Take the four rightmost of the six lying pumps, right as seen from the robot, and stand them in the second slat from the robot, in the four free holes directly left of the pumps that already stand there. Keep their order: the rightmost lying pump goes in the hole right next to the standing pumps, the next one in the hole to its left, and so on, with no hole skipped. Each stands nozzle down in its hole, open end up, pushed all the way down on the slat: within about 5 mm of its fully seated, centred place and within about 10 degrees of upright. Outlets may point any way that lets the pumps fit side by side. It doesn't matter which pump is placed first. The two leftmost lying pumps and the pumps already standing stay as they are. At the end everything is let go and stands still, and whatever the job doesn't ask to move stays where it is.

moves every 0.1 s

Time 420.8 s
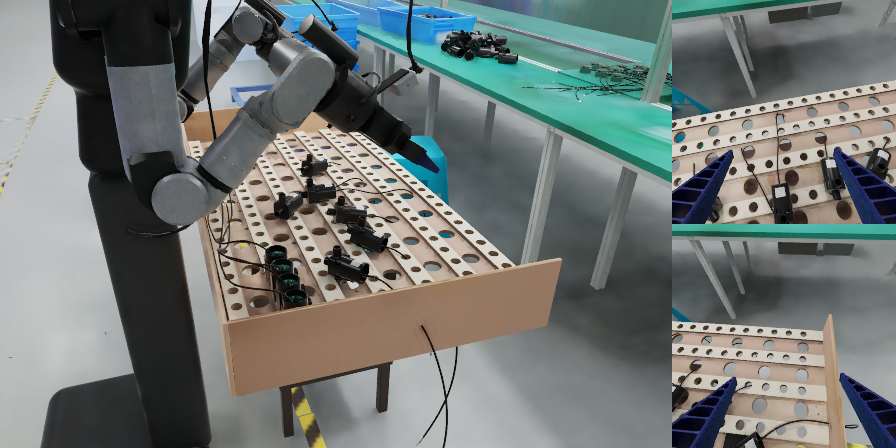C529 R541595473574558534541500409104e442589434 L508595579580559512513502401104e403589561

R494506502501502501466 L497500505498502501467
R489512503501504503466 L494500510497503503467
R478523508503510508480e484502501 L486501521494506506480e494487544
R472530510506516511500e480502504 L482502522490511509500e493481554
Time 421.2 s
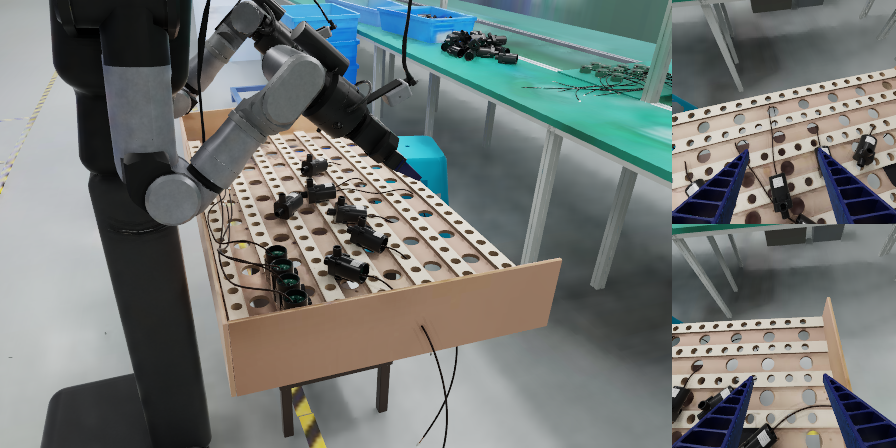C529 R536601474574562526529506404071e437590435 L504596583576565498503494400071e402587570

R467535512506516512500 L481508513490511511500
R466537513506517514500 L484512491488512510500
R465539513506518515500e487500503 L491513477487513511500
R466539512506517514500e492500496 L498510473488512511500
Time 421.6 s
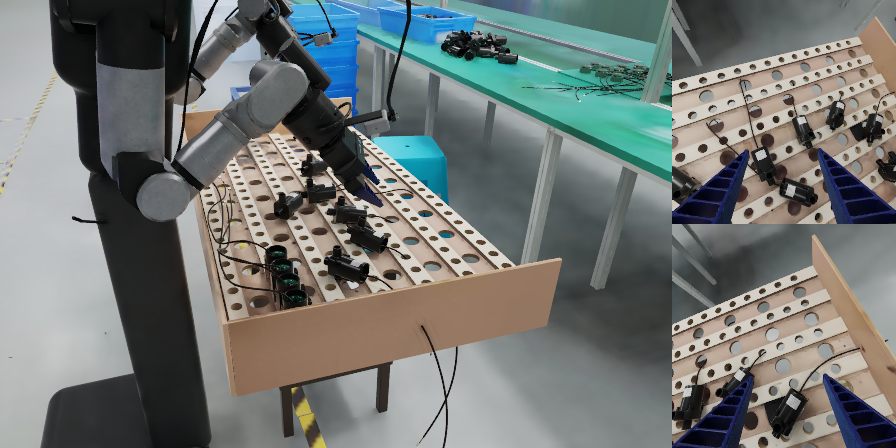C529 R522616479566574514499520402071e430590440 L498600578562574473487475404071e406582580

R467540511505517513500 L502508469488513511500
R468540510505518513500 L503509468487514511500
R468541511506518514500e499500499 L504509468487514511500
R469542509506518514500e503500497 L504509467487513511500
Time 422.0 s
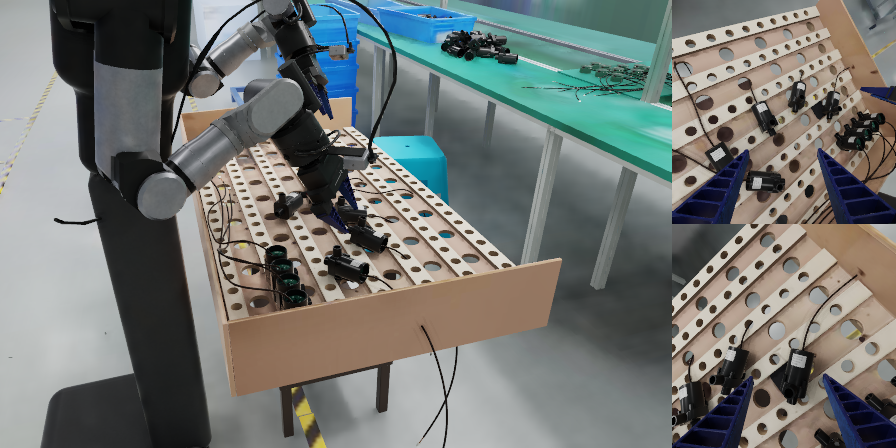C529 R509633483552585505466526410071e427590441 L499604564542575448474455414071e417578582

R476538508505515512500 L505507470489512510500
R480535507504513511500 L505506472490511509500
R488527505503508507500e507500495 L504504479493507505500
R496519502501503503500e510501489 L502503485497503503500
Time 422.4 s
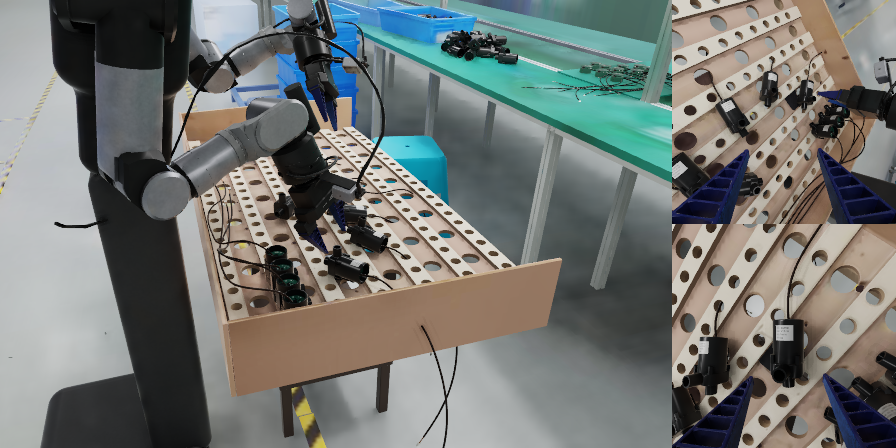C529 R502646485542591502449526418071e428590440 L500606554527572435469443424071e426575582

R499509500 L501502493
R499502501 L501500497e500497504
L500500500e498497505
hold
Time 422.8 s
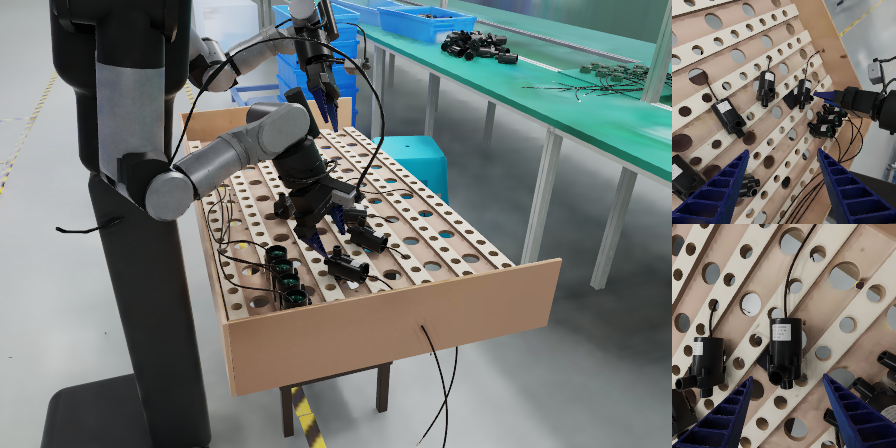C529 R502648485541591502448525418071e429590439 L501606553526572435469442424071e427575582

hold
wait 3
R504507499
R507515499500501499500
R511524498501502498500e514500487
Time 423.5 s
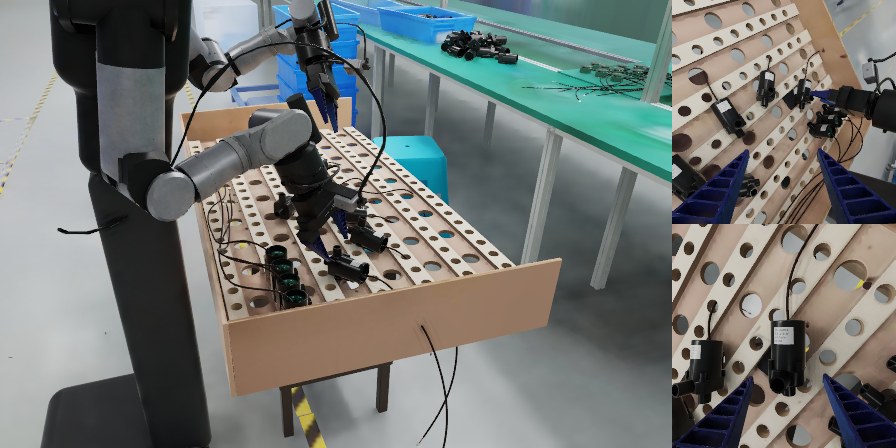C529 R504652486543590503448527419071e431590438 L501606553526572435469442424071e426574583

R514531498502502498500e519499484 Le493492515
R512526498 Le492490519
R508520500 L498503501
R506512500e517498493
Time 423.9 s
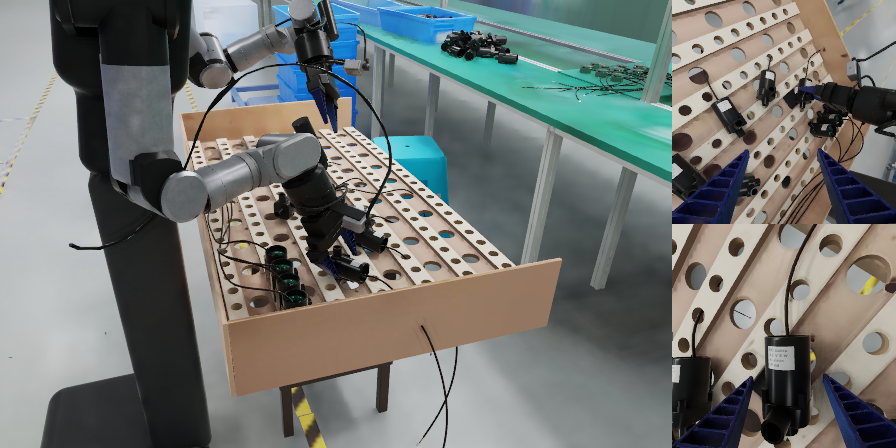C529 R508661486544590503447529420071e436590434 L500606553525572435469442424071e425572586

R503507499e519497488 Le494490516
R502503500499499500460 Le493487519
R500501501500499500460 L498502501
R500500501500500500460
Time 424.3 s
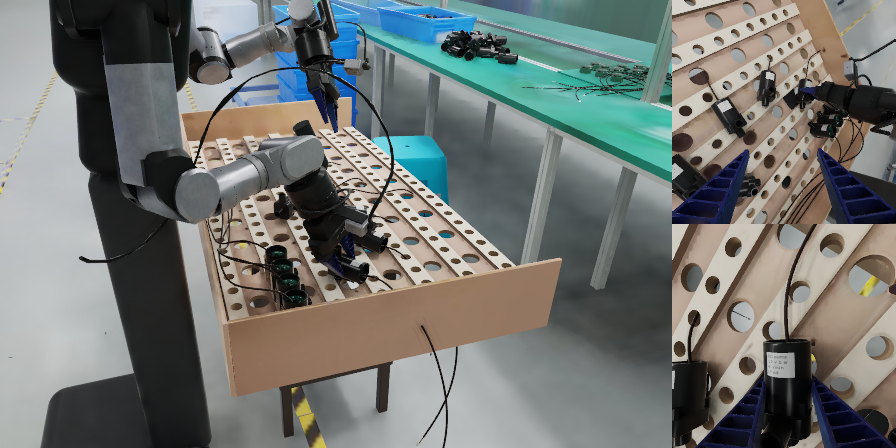C529 R509663485544590503448528420043e441589431 L501606553526572435469443424071e424570589

R499500500500500500460e507498495
R499491500500499499460e510497490 L500501497499501500500
R500482500499497498460 L499502495
R501473502500488493490 L497504490498503500500e496495508
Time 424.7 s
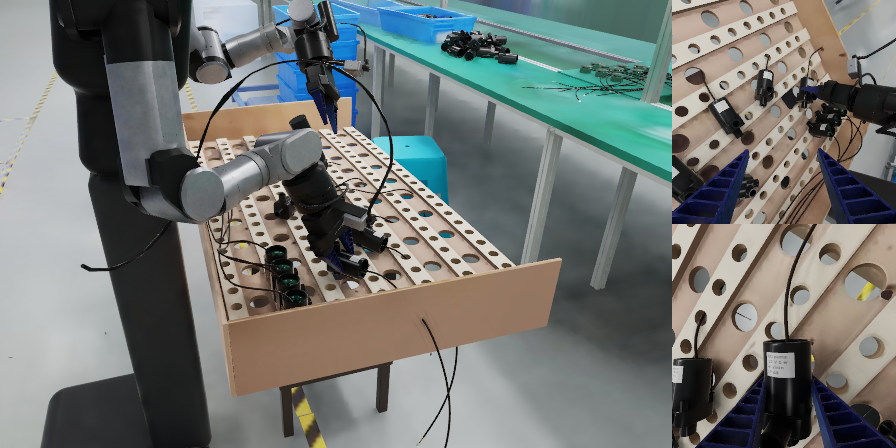C529 R509658485546589504453529417043e442588427 L500607551525571434468441426071e423570590

R501469500500480488490 L496506485497505500500e497495507
R497470497500478487490 L495509486497505500500
R495469499500477486490 L496507483496505499500
R491471502499476485490 L495508483496505500500
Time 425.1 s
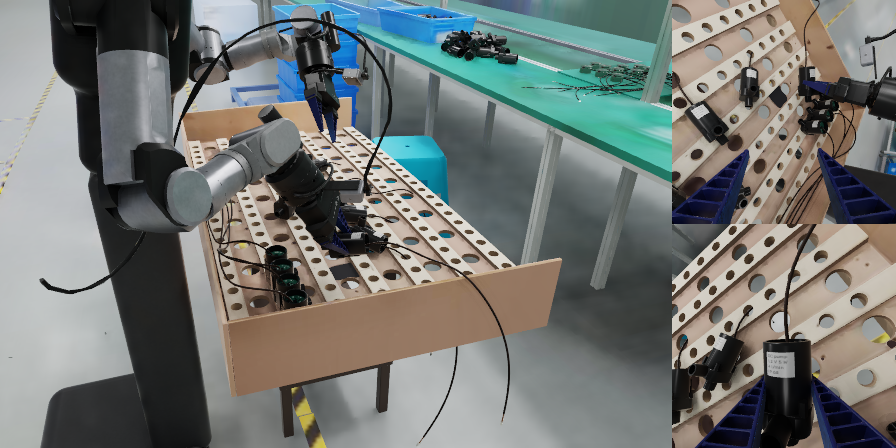C529 R510646484558579518484533407043e441584413 L498609545520568429462439430071e423570590

R486473505499476486490 L495508483496505501500
R482478512500476487490 L496508483497505500500e503498500
R481483518500476487490 L496507483497506500500e503498501
R480487521499476487490 L495508485497506500500
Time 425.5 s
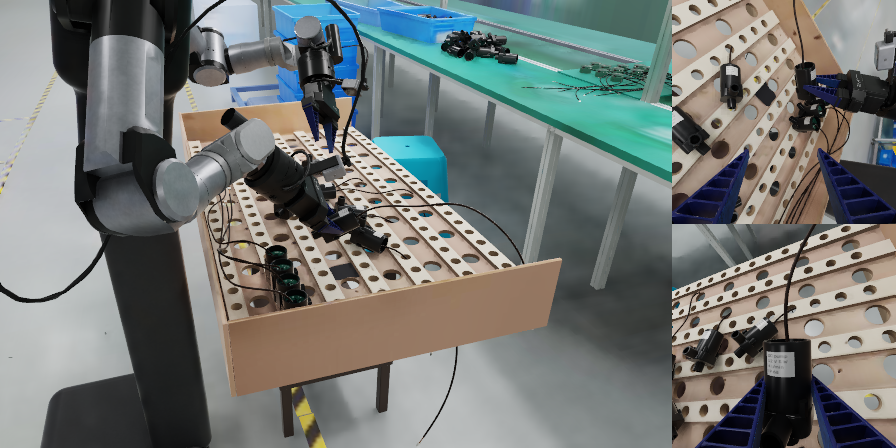C529 R504636490564565542530529409043e440576400 L496613537513564424456435438071e425571588

R481489522499476486490 L496507483496505500500
R481491524499476487490 L496508483496505500500
R481494523499477487490 L496508483496505500500
R485492525499476486490e510494495 L496508483497505500500
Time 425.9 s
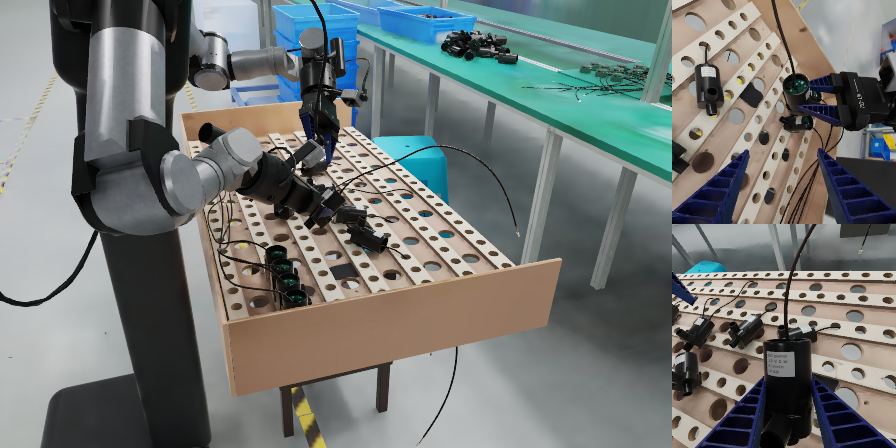C529 R498631499559553560562518423043e442573396 L494616530508560420452432444071e426573585

R485494525498476487490 L497508483497506500500
R489495524499479488490 L498507486497505500500e509497497
R490496522499482490490 L499507488497503501500e507497499
R494499517500488494490 L500507493
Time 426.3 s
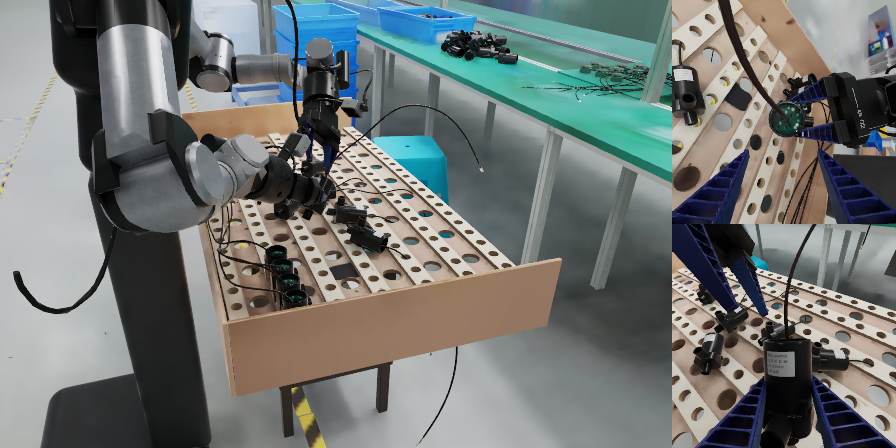C529 R493629511545545577586502448043e449571396 L493619523502556417448430451071e429573582

R497500514500493496490 L500504495
R498501507500497498490 L501501499
R498500503 L500501500
hold
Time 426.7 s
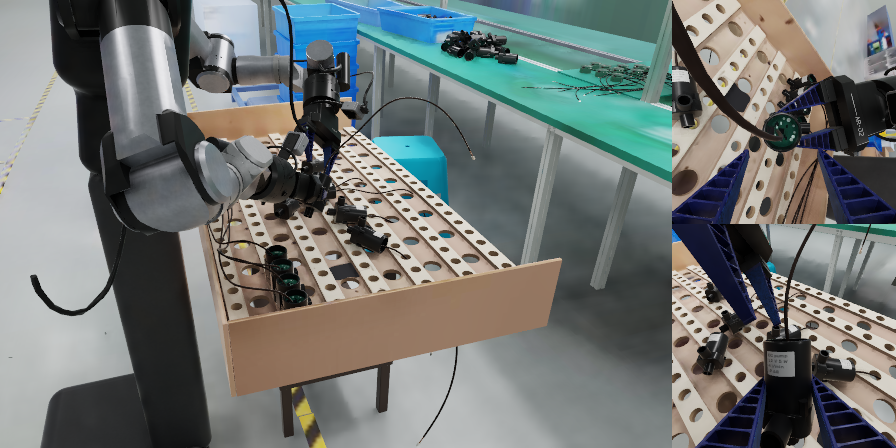C529 R492629513543543579588499452043e451571397 L493619522502556417448430452071e430573581

hold
hold
hold
hold
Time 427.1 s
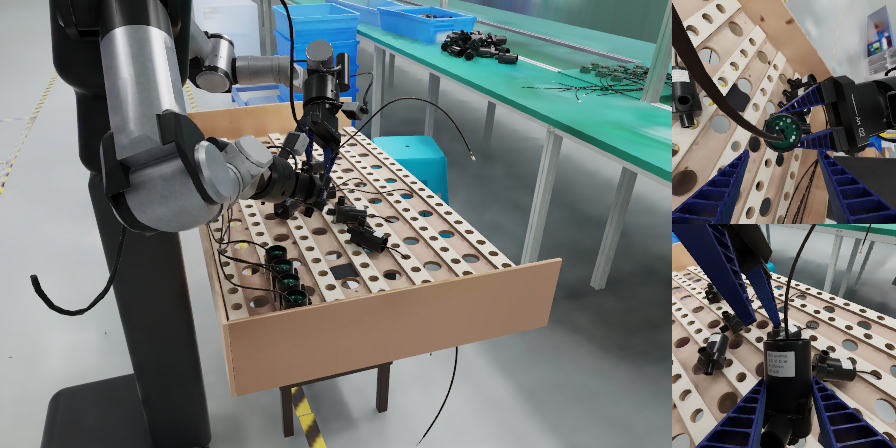C529 R492629513543543579588499452043e451572397 L493620522502556417448430451071e430573582

hold
hold
hold
L501505493500501499500
L501510486
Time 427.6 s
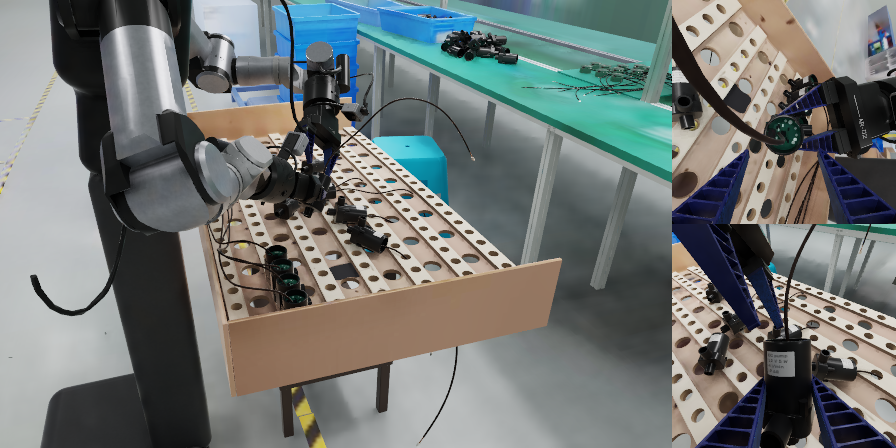C529 R492629513543543579588500452043e451572397 L493621521502556417447430452071e430574581

L500514479500502500500
L500516477
L501510484
L500505492
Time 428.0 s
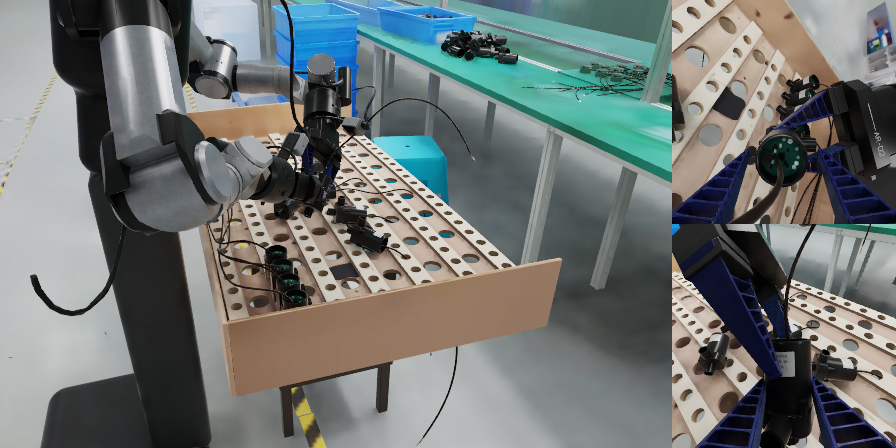C529 R492629513543543579588500452043e451572397 L493626514501556417447430452071e431576577

L501503497500500499460
L500501498499501499460
L500501499500501500460
L500500499500500500460
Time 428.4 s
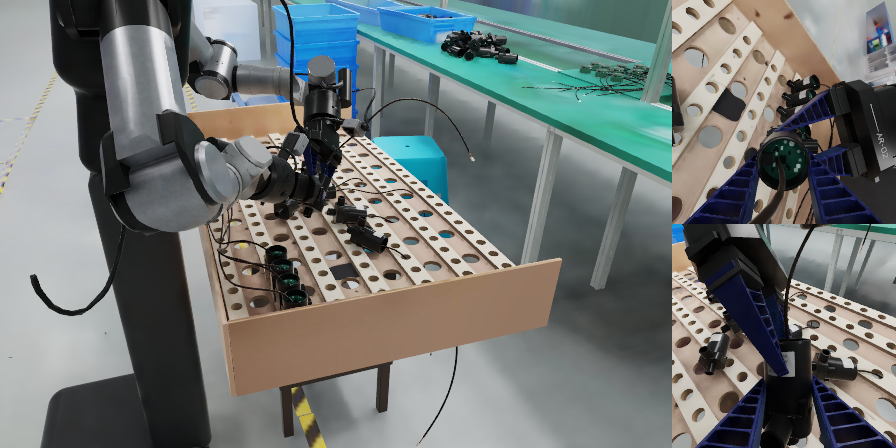C529 R492629513543543579588500452043e451572397 L493626513501556417446430453044e431576576

L500500499500500500460
L500500500500500500460
R500499500500500500531 L500500500
R500499500500500500531
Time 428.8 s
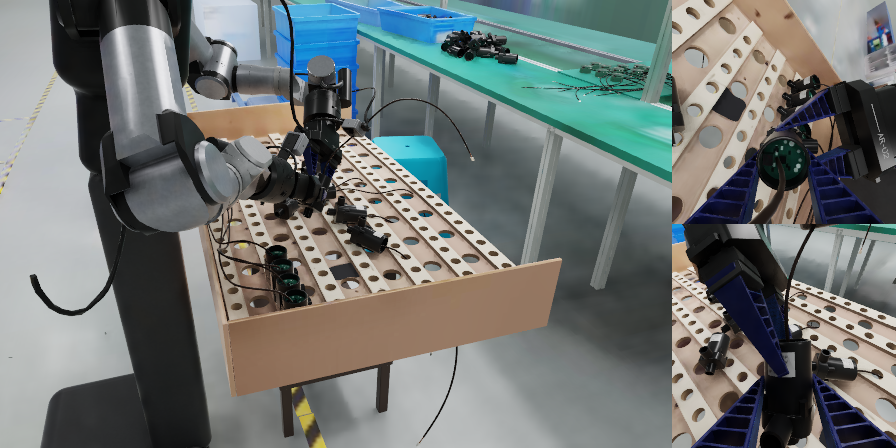C529 R492629513543543579588500452048e451571397 L493627513501556417446430453044e431576576

R497496492500500500525
R493492484499500500507
R485483468 L497495499502502498490
R478475455 L494491499505503496490
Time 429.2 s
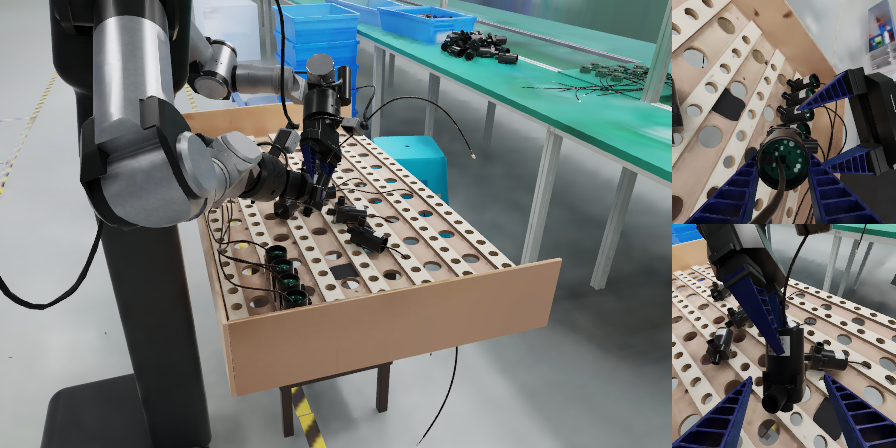C529 R487624503543544579588499453072e447564389 L492625513500558418445432452044e430576577

R498485446 L486492492511507490490
R522495444 L478496485515511486490
R539504450494506504500 L474497479516513484490
R543510460489512508500 L474501479518513484490
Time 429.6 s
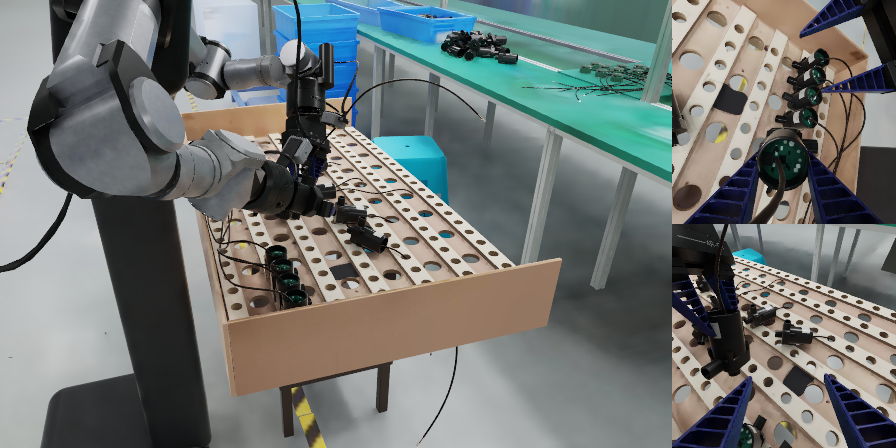C529 R496623482545550574584502447073e446548379 L484625508503575434426457448044e425577579

R540507476487514510500e549477505 L473505478518514484490
R534508483485517513500 L473507478517514484490
R534506491484517514500 L475513480517514484490
R536505496485516514500 L476516479517514484490
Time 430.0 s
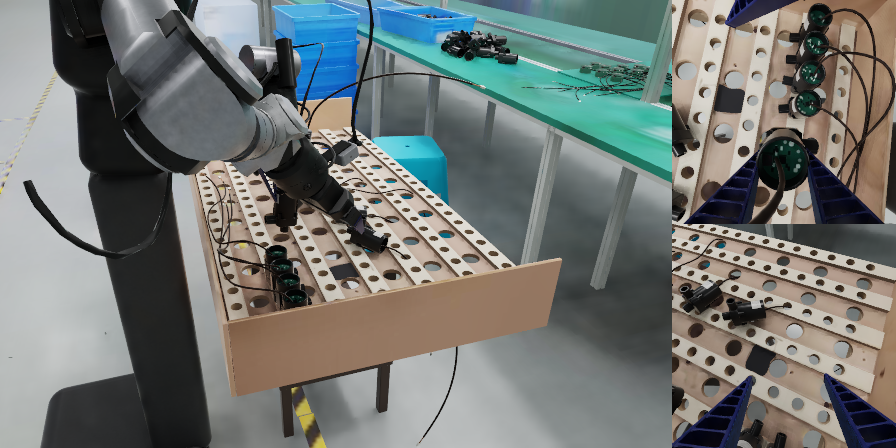C529 R509627473548572550569505428073e465542383 L476629501511587452412486455044e424579578

R532501510487514511500 L476528480511509490490e490513483
R525499519488513509500 L477538480505506495490
R511497522492508506500 L485535490503502499490
R504496518496505503500 L492523495
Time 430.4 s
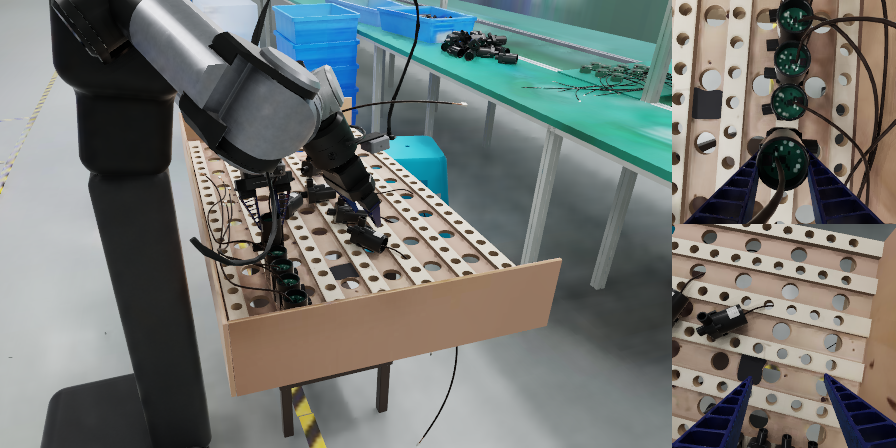C529 R518627479543586528553500415073e481549399 L468643495517591461407501462044e419583572

R500499508498502502500e504510512 L499513498
R501500502 L498508499
L499503499
hold
